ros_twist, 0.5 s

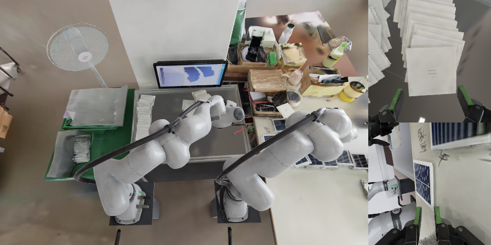R 263 -643 96, 0 88 -48, 1 -48 -88, 25. L 515 -263 27, 46 18 -87, 47 -88 7, 91. Camera -166 -30 1246, 46 0 -89, -2 -100 -1

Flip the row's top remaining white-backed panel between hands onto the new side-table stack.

right_twist: {linear: {x: 0.026, y: 0.008, z: 0.085}, angular: {x: 0.00, y: 0.33, z: -0.18}}
right_gripper: {position: 0.025}
left_twist: {linear: {x: -0.001, y: 0.000, z: -0.001}, angular: {x: 0.00, y: 0.00, z: 0.00}}
left_gripper: {position: 0.091}
